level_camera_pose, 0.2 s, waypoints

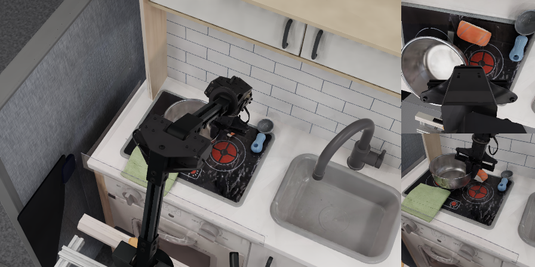R 51 1058 705, -20 98 5, 94 20 -29, 6. Camera 1190, 1 83 55, 100 -2 0
R513765426480598505594520471006

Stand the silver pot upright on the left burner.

R509765431481598506594520472000
